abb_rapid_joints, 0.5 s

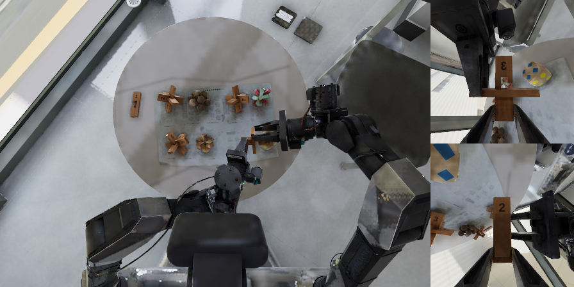R joints 14 105 -106 41 60 143, 417 -101 599, -2 93 -36, -86 17 49, 25. L joints -65 116 -74 -44 47 81, 392 -73 566, 84 -31 -44, -51 -18 -84, 25. Camera 302 0 1161, 15 2 -99, 0 -100 -2
T_ROB_R: MoveAbsJ [13.7,104.9,-106.2,41.4,59.5,143.0], vmax, fine, tool0;
T_ROB_R: g_MoveTo 24.7;
T_ROB_L: MoveAbsJ [-64.8,116.3,-74.2,-44.3,46.6,81.3], vmax, fine, tool0;
T_ROB_L: g_MoveTo 24.5;

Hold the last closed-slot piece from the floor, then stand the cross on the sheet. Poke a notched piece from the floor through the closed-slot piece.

T_ROB_R: MoveAbsJ [13.7,104.9,-106.2,41.4,59.6,143.0], vmax, fine, tool0;
T_ROB_R: g_MoveTo 0.0;
T_ROB_L: MoveAbsJ [-64.6,116.1,-74.0,-44.2,45.9,81.5], vmax, fine, tool0;
T_ROB_L: g_MoveTo 45.5;
